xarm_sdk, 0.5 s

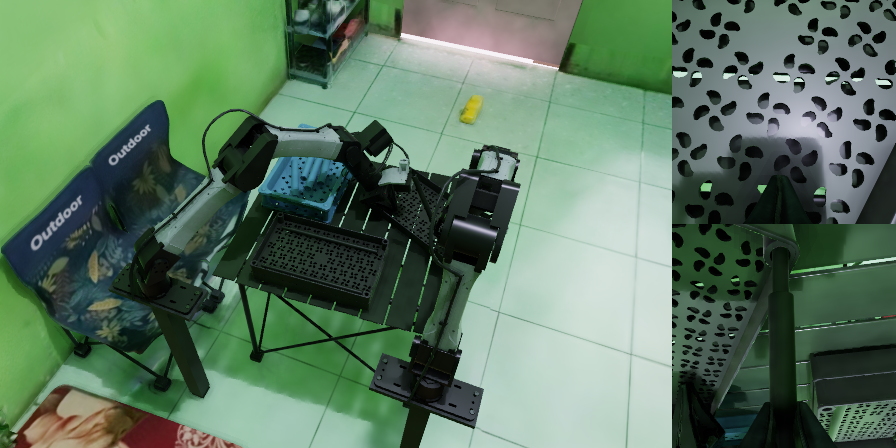R 328 -238 106, -2 45 -89, -100 4 4, 11. L 435 -99 23, 8 -60 -79, -99 -12 0, 0. Camera -497 -318 1034, 61 25 -75, 37 -93 0
right.set_servo_cartesian([327.7, -238.3, 106.2, 177.5, 26.4, -93.5])
right.set_gripper_position(91)
left.set_servo_cartesian([435.0, -98.6, 22.7, -179.8, -37.4, -83.3])
left.set_gripper_position(0)

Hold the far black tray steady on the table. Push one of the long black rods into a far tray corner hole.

right.set_servo_cartesian([327.2, -247.7, 103.1, 177.7, 36.8, -93.2])
right.set_gripper_position(0)
left.set_servo_cartesian([431.8, -95.1, 15.9, -180.9, -36.1, -82.5])
